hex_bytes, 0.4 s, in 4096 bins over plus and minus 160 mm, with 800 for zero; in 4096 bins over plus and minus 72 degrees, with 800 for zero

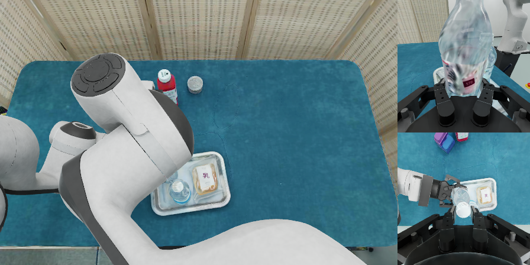R -113 584 187, 3 100 2, 100 -3 1, 30. L -112 778 189, 91 32 -26, -27 0 -96, 58. Camera 872, -1 93 37, 100 1 0

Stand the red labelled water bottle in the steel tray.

7C4A63868800800800FEC7FB8038038018047FC000
